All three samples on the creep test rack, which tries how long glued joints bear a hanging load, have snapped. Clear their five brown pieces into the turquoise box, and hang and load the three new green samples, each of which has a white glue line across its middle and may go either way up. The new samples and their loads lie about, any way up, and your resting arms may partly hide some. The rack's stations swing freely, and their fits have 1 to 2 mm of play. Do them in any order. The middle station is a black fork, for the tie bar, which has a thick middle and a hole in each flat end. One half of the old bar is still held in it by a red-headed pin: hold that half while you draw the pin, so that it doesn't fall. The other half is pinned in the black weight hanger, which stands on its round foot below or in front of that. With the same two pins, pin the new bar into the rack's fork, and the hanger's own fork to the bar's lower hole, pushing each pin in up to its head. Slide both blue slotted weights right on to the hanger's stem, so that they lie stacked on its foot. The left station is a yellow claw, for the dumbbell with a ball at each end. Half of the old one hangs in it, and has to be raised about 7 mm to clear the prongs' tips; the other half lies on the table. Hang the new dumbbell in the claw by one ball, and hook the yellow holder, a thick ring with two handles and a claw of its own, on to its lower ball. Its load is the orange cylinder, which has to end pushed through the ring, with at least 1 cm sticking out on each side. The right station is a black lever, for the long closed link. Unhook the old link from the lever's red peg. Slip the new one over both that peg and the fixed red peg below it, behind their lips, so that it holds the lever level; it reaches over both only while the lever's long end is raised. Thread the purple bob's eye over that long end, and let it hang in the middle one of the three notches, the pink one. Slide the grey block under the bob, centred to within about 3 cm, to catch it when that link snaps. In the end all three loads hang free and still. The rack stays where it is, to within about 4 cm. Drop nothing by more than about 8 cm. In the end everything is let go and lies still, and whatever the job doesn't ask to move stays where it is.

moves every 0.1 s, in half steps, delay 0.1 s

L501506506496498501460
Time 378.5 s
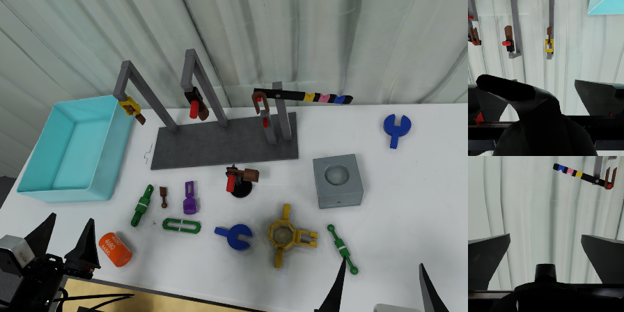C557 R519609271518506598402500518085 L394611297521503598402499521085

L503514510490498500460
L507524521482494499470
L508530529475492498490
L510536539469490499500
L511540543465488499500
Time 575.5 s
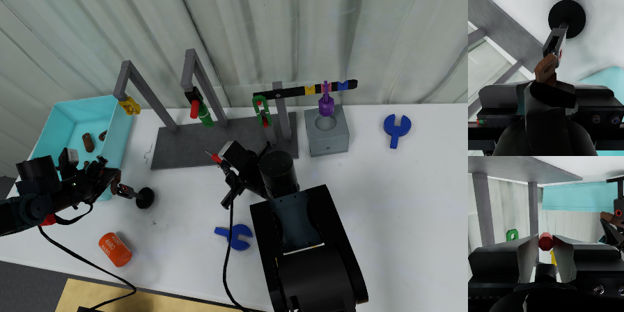C557 R451649339423518561437496422015 L379649339519573566421551467026

R507492505488514514490 L448464502504496514490
R507490505484516517490 L432454502507494517490
R505490503490514514490 L454464505508498513490
R505490503490512514490 L454466505506498513490
R507490505488514516490 L446462504504496514490
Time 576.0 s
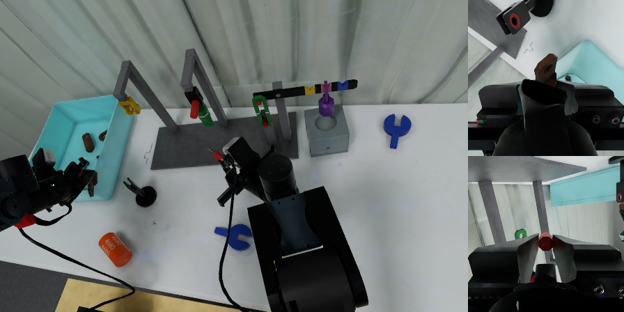C557 R452648340427517566432483429015 L368645338508575566417542462026

R507490505487516518490 L430452505505494517490
R505490505492512513490 L454462505504498514490
R505490505492512513490 L454466505502498514490
R507488505490514516490 L446462504502498514490
R509488505489516518490 L430454503501496518490
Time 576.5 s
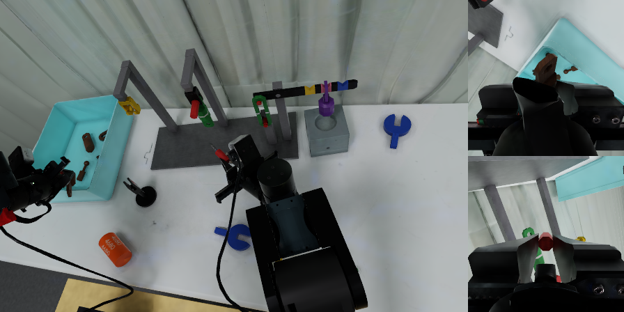C557 R454647340431516570429469437015 L354639337495577564415531457026

R505490503492512513490 L454464505502498512490
R507490505492512515490 L454464505502498512490
R507490505491514518490 L444462504500498514490
R509488505489516522490 L428456505499496518490
R505490503492512515490 L454470505500500512490
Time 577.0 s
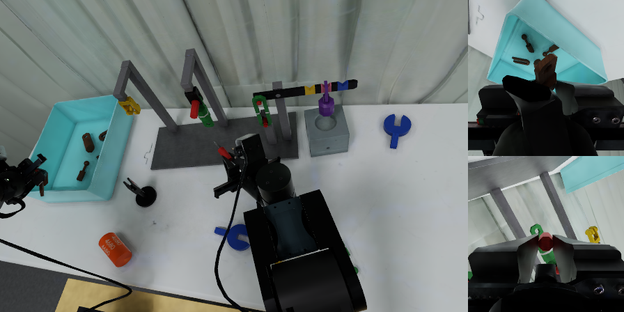C557 R455646340436514575428455447015 L340633336482577561415518451026

R507488503491514520490 L459482520500502512490
R509484505488516526490 L449486536500502514490
R509486505491514522490 L456486533502502512490
R509486505493514519490 L474498544503504508490
R509488505491514522490 L485514563503508506490
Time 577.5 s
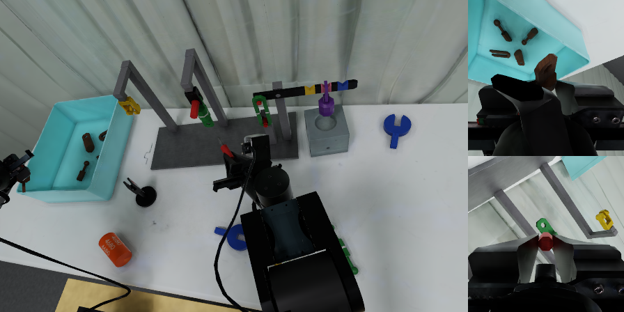C557 R457645340441512580432439459015 L328632340473578556414507449026

R509488505491514524490 L488518571503510506490
R509488505491514524490 L493518574505512505490
R509488503491514524490 L494518580507512505490
R509488503491514524490 L496522581507512503490
R507488503494510517490 L499510559506508501490
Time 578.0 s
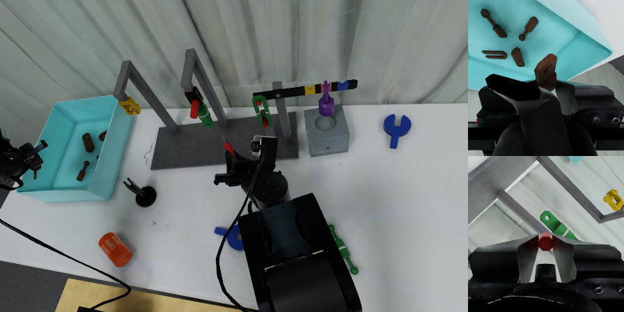C557 R458643341446510584440425471015 L325640353473579556411502454026

R509486503495512519490 L498516555507508503490
R509488503493514523490 L497528561507508503490
R509488503494514525490 L501536562504510501490
R510486502494514527490 L503544548504508501490
R512490502492514529490 L502550538506506501490
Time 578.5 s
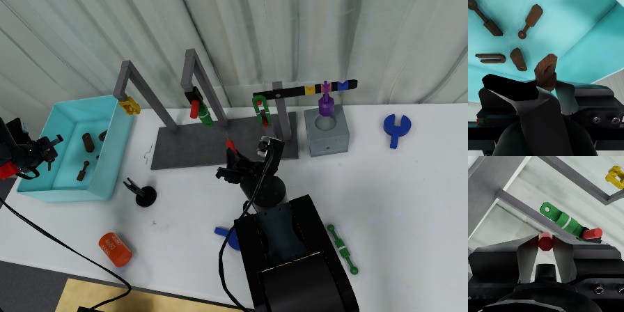C557 R460641341452507587452415480015 L324650364474579555409499458026

R510492502492514526490 L501546530506506501490
R510492502492512528490 L502546524508504499490
R510492502494512527490 L502540524510504500490
R510490502496512525490 L503540520510504498490
R506496501496510515490 L506522515508504499490
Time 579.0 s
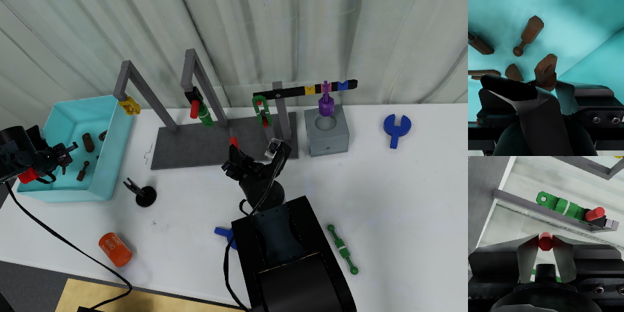C557 R462639342459503591471405490015 L323665367473579555409498459026

R506498501494510517490 L506514515508504499490
R508496501495510521490 L505512517508504499490
R508494501495510523490 L506520513506504497490
R508494501499508518490 L506514511506504497490
R508496501496510525490 L506506515508504499490
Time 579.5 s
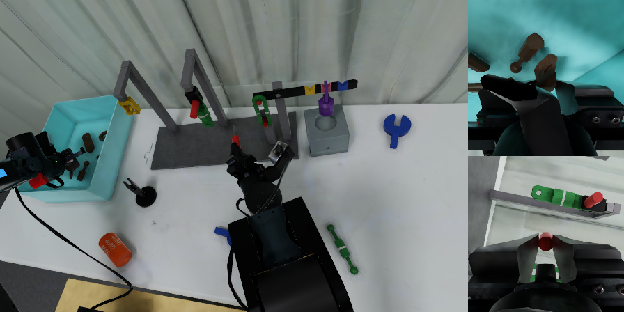C557 R463638342463501593483402495015 L323670367474579555409498459026

R512494500495514533490 L506504515508504499490
R514494500494514539490 L506500513508504497490
R514494500494514541490 L506496513506504497490
R514494502494514539490 L506492513506502497490
R512494500494512537490 L506492513506502499490
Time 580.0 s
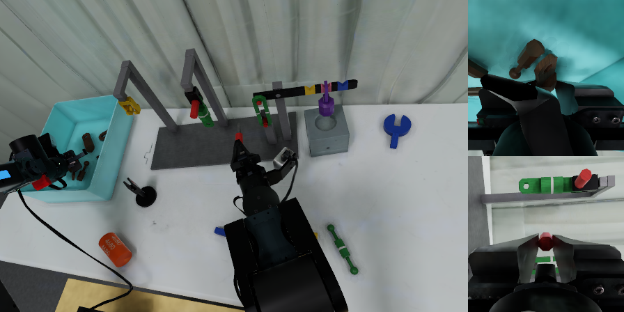C557 R465636342472497596509400499015 L323672367473579556409498459026

R510498500496510527490 L506492513506504497490
R508498499497508519490 L506492513508504497490
R506500499500506510490 L504494512506502497490
L501496506
hold
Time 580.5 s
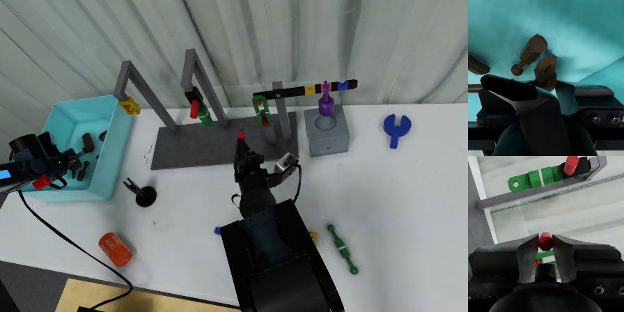C557 R466635342477495597525403501015 L324671368474578558408499460026

hold
hold
hold
hold
hold
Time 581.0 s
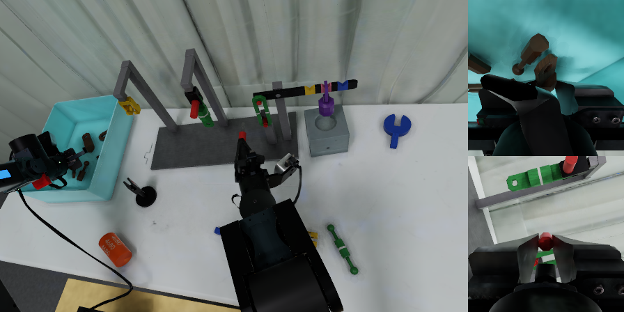C557 R467635342478495597526403501015 L324671368475577558408500460026

hold
L500500500500500500517
L500500500500500500517
L500500500500500500514
hold
hold
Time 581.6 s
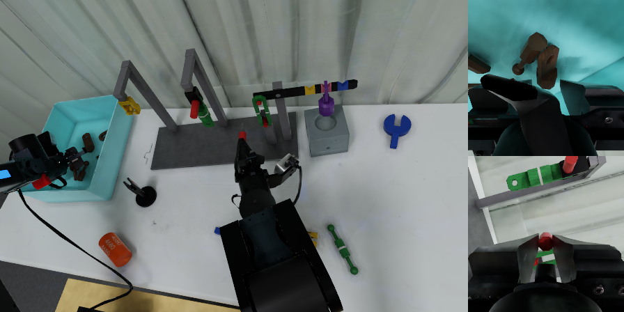C557 R467635342478495597526403501015 L324671368475577558408500460041

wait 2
L500486500
L500474500
L502440500
L500410502
L505394493
L509396480502500502500
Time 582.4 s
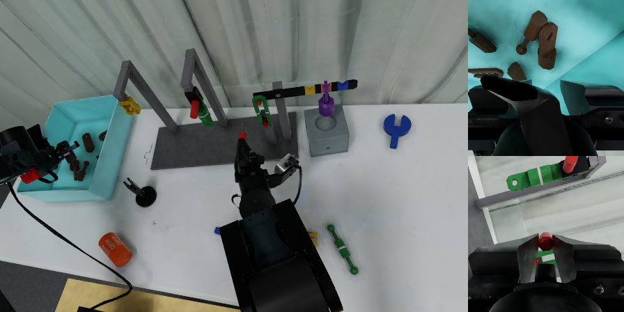C557 R467635342478495597526403501015 L324660368474577558408500460041

L522424458502498502500
L530450445503496504500
L527472453
L529478453505496505500
L532482445509496505500
